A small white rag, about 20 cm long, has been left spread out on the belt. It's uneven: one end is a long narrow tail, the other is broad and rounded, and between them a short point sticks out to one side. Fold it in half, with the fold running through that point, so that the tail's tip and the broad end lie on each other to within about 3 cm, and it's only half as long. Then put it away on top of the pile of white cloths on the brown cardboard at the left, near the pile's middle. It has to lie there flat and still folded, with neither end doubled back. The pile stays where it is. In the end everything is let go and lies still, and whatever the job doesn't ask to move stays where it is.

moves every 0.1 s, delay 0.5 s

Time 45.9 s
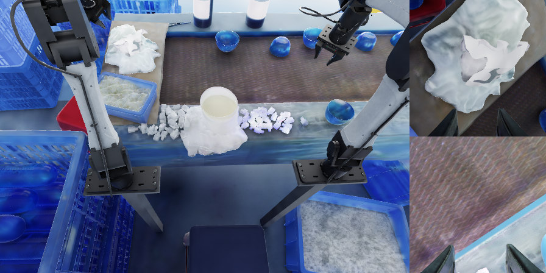C559 R603634407501599513581507442041 L421625433513593533554465577033

L500503501
L500503501
L500503501
L500503501
L500503501
L500503501
L500502501
L500502501
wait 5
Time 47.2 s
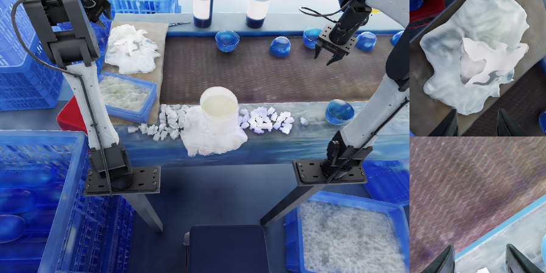C559 R603634407501599513581507442041 L421625434513593534554465577033

done
